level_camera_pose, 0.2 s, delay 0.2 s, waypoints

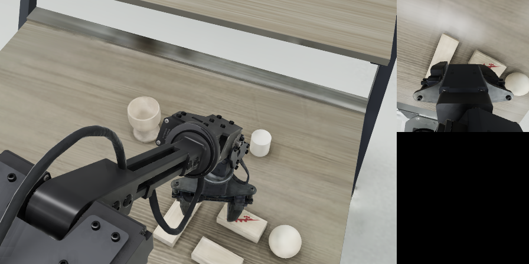R 16 552 297, -4 100 2, 100 4 -7, 48. Camera 593, 0 80 61, 100 0 0
R504638324496600502600504493048

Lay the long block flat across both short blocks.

R500638325499600500595501469048
